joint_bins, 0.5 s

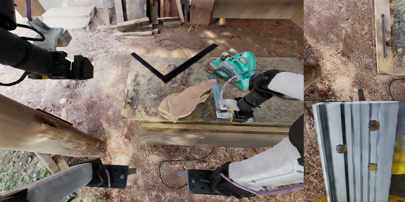R joints -25 105 68 -56 0 -109, 278 -363 36, -5 1 -100, 99 -11 -5, 36. L joints 13 76 98 -83 7 10, 274 270 309, 48 -1 -88, 1 -100 2, 94. Camera 40 9 545, 52 5 -85, 5 -100 -3

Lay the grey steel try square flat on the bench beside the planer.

128 128 128 128 127 127 0 128 128 128 128 128 128 255
